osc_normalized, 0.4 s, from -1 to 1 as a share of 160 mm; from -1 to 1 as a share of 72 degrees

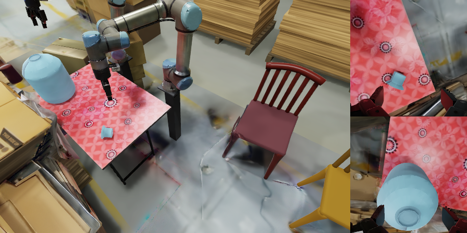R 445 -366 482, 26 6 -96, -16 99 2, 88. L 513 308 329, 17 10 -98, 42 89 17, 87. Camera 836 1053 1059, -46 -40 -79, -62 78 -4

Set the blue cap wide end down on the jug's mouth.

[0.412, 0.185, 0.061, -0.036, 0.122, 0.107, -1.00, 0.356, -0.211, -0.605, 0.062, 0.178, -0.187, -0.99]
